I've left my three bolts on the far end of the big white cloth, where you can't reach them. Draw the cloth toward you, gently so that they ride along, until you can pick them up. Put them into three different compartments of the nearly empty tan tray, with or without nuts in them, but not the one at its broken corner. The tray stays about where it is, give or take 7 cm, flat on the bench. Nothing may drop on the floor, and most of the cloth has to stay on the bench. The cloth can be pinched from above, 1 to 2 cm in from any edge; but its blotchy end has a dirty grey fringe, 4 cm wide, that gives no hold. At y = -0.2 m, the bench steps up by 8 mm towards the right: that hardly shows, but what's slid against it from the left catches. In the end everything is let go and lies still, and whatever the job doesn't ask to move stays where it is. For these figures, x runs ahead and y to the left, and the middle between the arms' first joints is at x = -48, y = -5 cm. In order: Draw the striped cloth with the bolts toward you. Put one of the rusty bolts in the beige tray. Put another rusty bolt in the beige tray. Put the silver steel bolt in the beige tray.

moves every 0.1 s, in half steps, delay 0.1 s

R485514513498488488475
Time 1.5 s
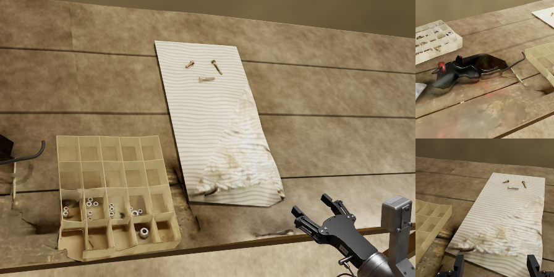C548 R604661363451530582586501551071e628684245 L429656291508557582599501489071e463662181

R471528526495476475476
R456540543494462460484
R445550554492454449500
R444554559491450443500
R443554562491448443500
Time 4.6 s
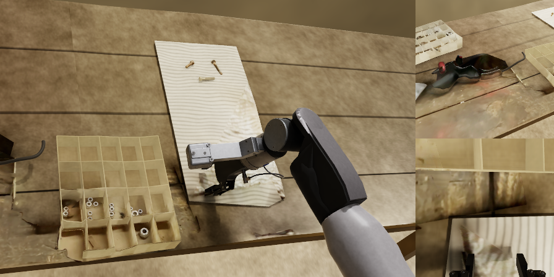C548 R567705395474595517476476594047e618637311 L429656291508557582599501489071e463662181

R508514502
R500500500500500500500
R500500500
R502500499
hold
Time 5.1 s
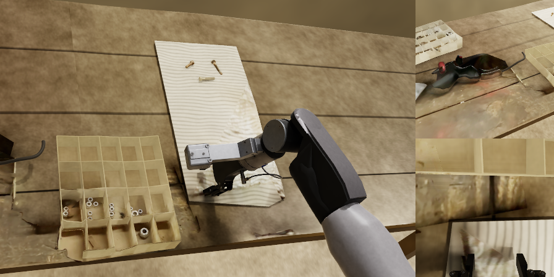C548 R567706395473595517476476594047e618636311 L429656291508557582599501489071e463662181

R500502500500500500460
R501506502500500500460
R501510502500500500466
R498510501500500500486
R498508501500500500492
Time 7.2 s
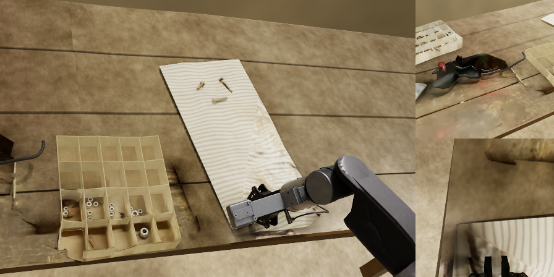C548 R594703376484595527456468584009e655633296 L429656291508557582599501489071e463662181

R586494456508484482492e562462451
R588494460507484480492e554462454
R589492466507484480492
R591492470505484481492
R592494471503484480492
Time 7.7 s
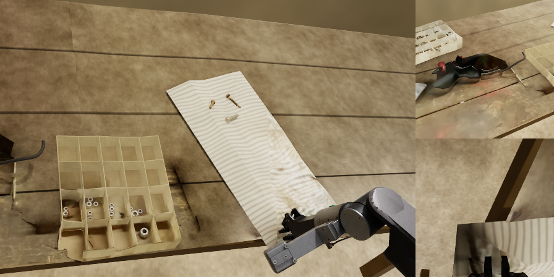C548 R615702366495595532438472573009e669625284 L429656291508557582599501489071e463662181

R594496475503484480492
R593498478503484480492
R595498481505484481492
R594500484505484481492
R597500485500484479492
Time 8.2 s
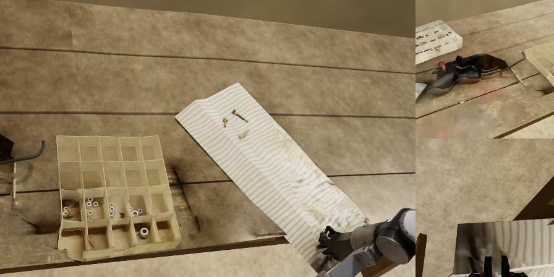C548 R636701362505593535424480562009e675620274 L429656291508557582599501489071e463662181

R593500487498482480492
R594498491498480480492
R598500491498480480492
R598502498498482480492
R598502502497482479492
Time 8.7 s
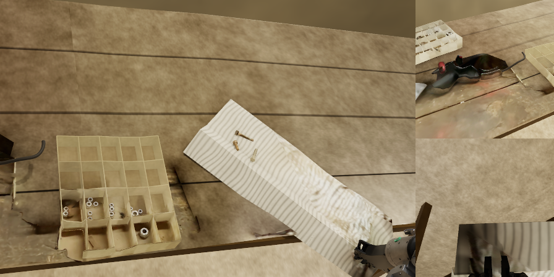C548 R661701360515592537411497545009e679616266 L429656291508557582599501489071e463662181

R593502514498480480492
R592502522498480480492
R588502531500480479492
R582504539501480481492
R573506548503478480492
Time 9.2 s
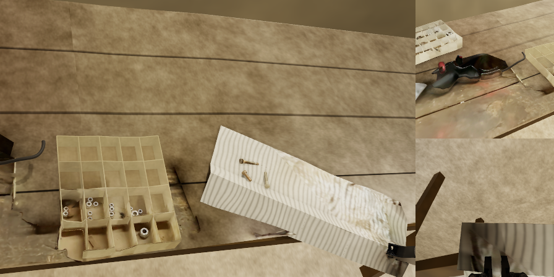C548 R683701367524588541404514526009e679617267 L429656291508557582599501489071e463662181

R570506555504476479492
R559508561504476479492
R556506563504476479492
R545504564505476484492
R541502564506480485492
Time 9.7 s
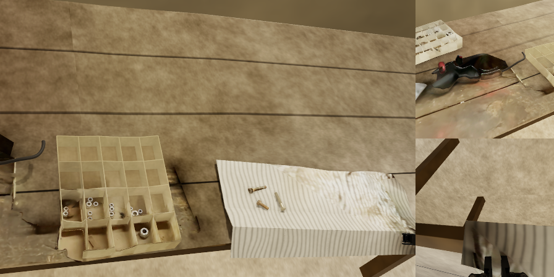C548 R699702383529581551405532504009e675621275 L429656291508557582599501489071e463662181

R535502558506482485492e477532536
R529502552504484486492e476530534
R524508539504488491492
R522504536504490491492
R518500529502492492492
